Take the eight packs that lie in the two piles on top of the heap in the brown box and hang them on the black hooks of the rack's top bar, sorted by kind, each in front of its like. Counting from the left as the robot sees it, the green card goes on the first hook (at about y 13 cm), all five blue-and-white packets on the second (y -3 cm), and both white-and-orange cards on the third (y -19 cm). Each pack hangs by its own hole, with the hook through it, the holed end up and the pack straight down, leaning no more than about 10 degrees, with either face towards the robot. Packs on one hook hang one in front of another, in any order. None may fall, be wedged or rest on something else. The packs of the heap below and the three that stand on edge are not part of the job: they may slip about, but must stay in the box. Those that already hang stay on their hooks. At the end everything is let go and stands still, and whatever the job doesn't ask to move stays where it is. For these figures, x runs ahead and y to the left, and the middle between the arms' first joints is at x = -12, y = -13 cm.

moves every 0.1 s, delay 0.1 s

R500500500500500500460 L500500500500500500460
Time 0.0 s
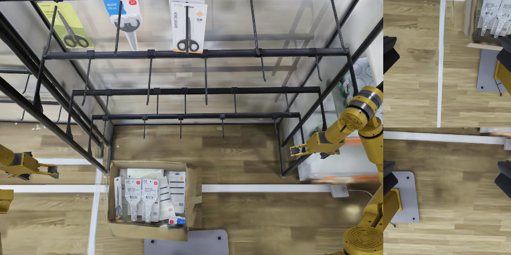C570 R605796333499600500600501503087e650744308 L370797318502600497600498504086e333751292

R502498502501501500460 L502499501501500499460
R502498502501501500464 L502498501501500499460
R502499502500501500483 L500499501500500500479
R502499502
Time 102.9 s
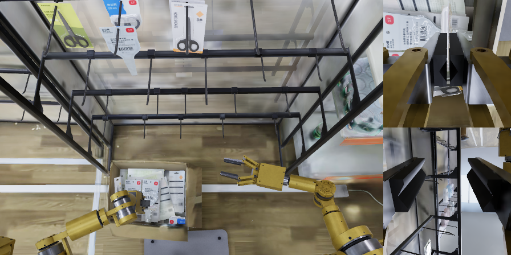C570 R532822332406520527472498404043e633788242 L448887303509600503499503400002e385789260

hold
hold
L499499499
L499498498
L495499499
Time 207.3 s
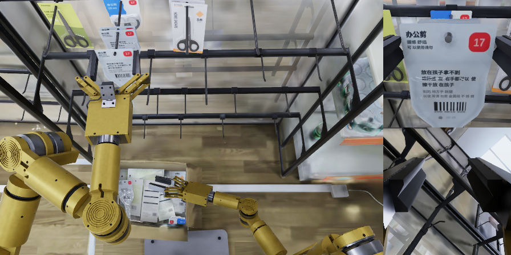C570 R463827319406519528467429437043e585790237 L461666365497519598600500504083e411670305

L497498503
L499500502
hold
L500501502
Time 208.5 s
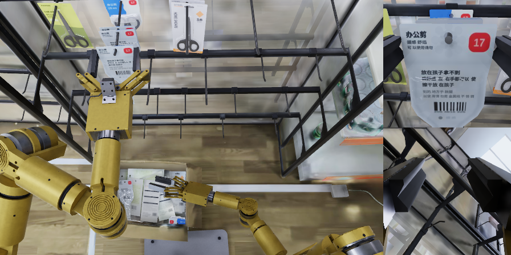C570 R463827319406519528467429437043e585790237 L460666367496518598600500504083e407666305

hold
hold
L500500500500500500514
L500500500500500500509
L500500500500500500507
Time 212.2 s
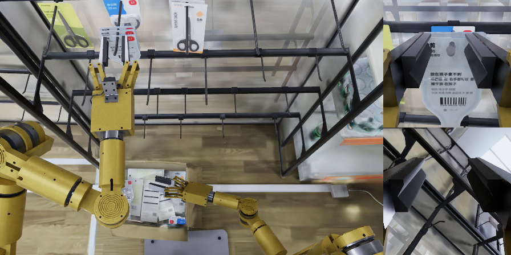C570 R463827319406519528467429437043e585790237 L459664369495503600600500505034e404664304

L503498485
L503498486
L503498487
L502499491
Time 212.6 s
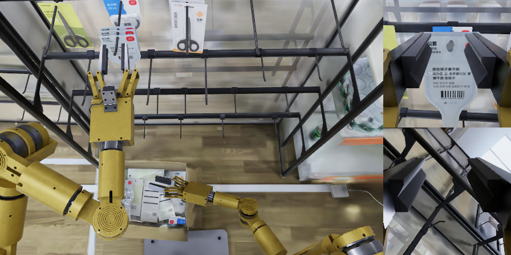C570 R463827319406519528467429437043e585790237 L460663364495503600600500505034e407661301

L503487478
L503475463
L505481473
L504494491
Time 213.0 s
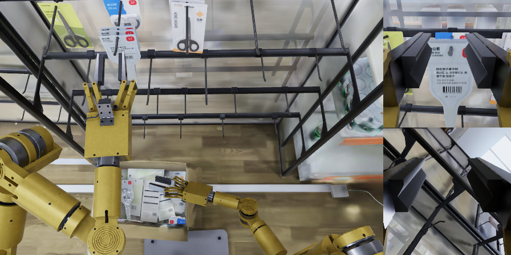C570 R463827319406519528467429437043e585790237 L461656353496502600600500504034e409658297

hold
hold
R509504503502499499500e506502502
R533511510507499497500e520505503
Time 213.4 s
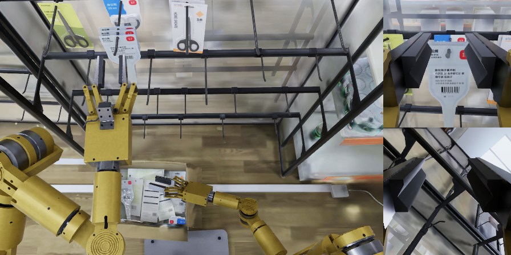C570 R463827319405518527468430436043e588791237 L461656354496503600600500504034e410657296

R563517519514499494500e539507503
R587518524520498492500e555507504
R601511525525497490500e566504506
R603499522528495490500e570498507
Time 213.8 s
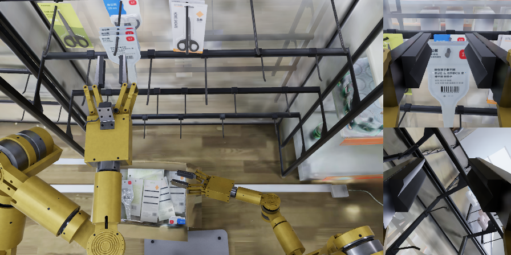C570 R500831328407519530465459416043e608792239 L461656354496503600600500504034e410657296

R595488516528493490500e568493509
R580481510526492491500e561489510
R559480505522492493500e548489509
R535487502513495495500e529492507
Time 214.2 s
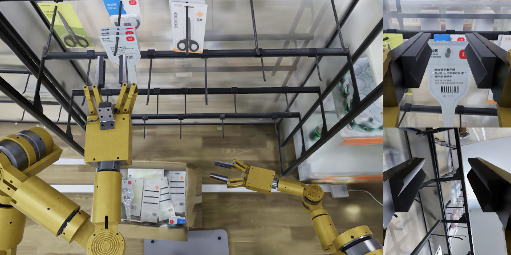C570 R528824332406519527471493405044e627790241 L461656354496503600600500504034e410657296

R514495500504498497500e512496503
R503499499
hold
hold
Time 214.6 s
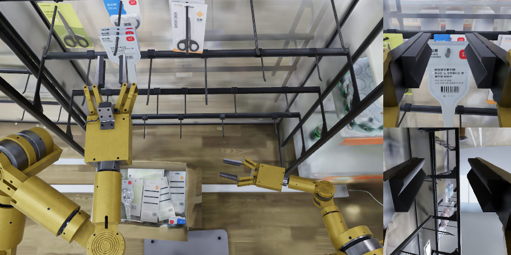C570 R531822332406520527472497404044e632788242 L461656354496503600600500504034e410658297

hold
L502504502498501501500e499502502
L510516504495504504500e499508507
L520533507491508507500e500517514
L529549509487512510500e501526520
L536563507484515512500e501535525
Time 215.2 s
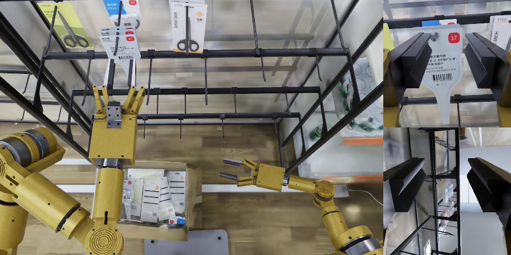C570 R531822332406520527472497404044e632788242 L468668356505515599599511493034e410664301

L541572503482518513500e501543527
L544578496481522513500e500551527
L545580489481524511500e499557526
L544578483482525509500e498562522
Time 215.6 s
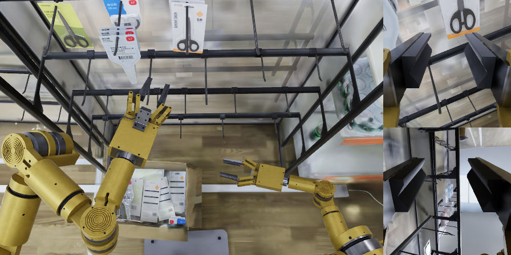C570 R531822332406520527472497404044e632788242 L487698354529542586588524459034e410682310

L541573477484526507500e498565517
L537566473485525504500e497566512
L532558472487523502500e496564507
L527548473489521500500e496561502
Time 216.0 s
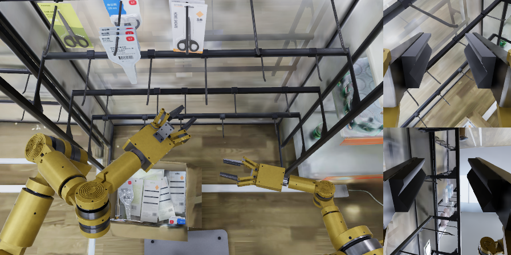C570 R531822332406520527472497404044e632788242 L503724343553560560563520425034e409707316

L522539475491519498500e495556498
L517531478493515497500e495549495
L512524483495512497500e495540494
L508517488496509497500e496530494
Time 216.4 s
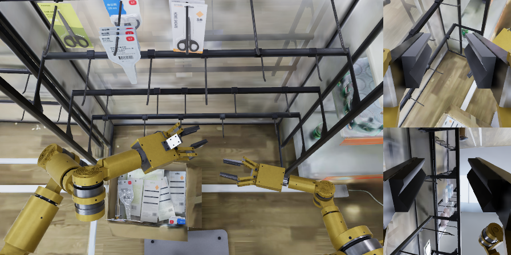C570 R531822332406520527472497404044e632788242 L511737334567563540543511410034e407726315

L504510494497504498500e497519496
L501504498e499507498
hold
hold
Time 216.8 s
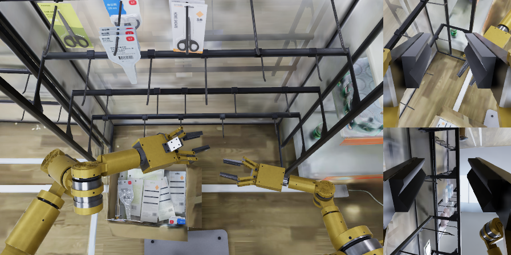C570 R531822332406520527472497404044e632788242 L512739332569563536540508409034e406733314

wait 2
L500504501e499504499
L498512505e497512497
L494525509499501502500e495521494
L490540514497501504500e492531490
L486553517496501505500e490539486
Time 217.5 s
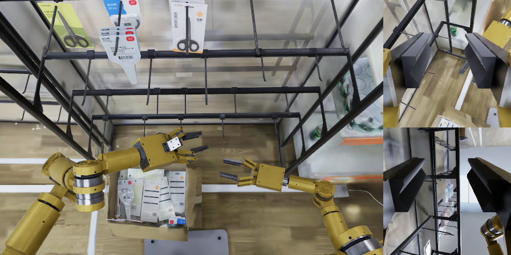C570 R531822332406520527472497404044e632788242 L510748336568565534538509408034e404741311

L481567517496501506500e486547480
L475581514496501507500e483552473
L468595508495501509500e480554467
L460606501494502511500e478554460
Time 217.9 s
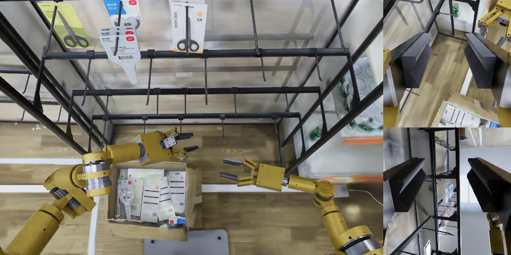C570 R531822332406520527472497404044e632788242 L500779342562572530534510406034e398759301

L453613491494503513500e477552454
L446618479494505514500e475548448
L440620466494507515500e474543443
L435618454493507516500e473537441
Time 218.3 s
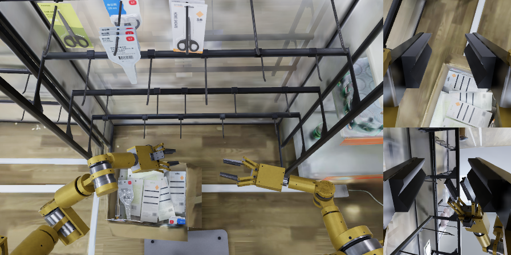C570 R531822332406520527472497404044e632788242 L476830334546586520521511403034e386780279

L432611443492508517500e474529440
L430600436492510516500e475522441
L432588431492511514500e476516443
L435575430492510513500e477511448
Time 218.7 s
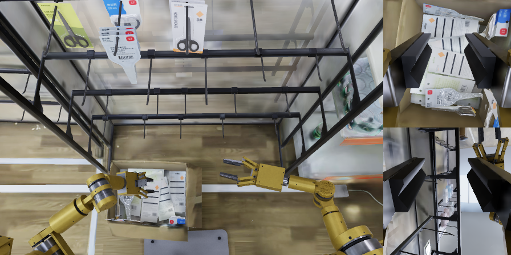C570 R531822332406520527472497404044e632788242 L451865314530595508505507400034e377789260

L442560435493509511500e480506455
L452545444494508509500e484503464
L463532456495507507500e489501474
L478518474497504504500e494500485
